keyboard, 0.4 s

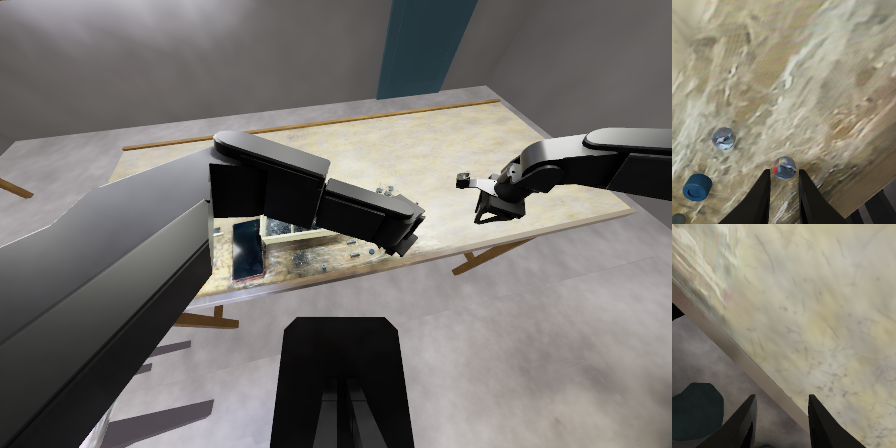R 368 403 261, 0 100 0, 41 0 91, 31. L 135 482 207, 0 100 0, 72 0 -70, 17. Base. Camera 497, 0 86 51, 100 0 0

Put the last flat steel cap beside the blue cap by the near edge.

L> a1 f1 s1 z15
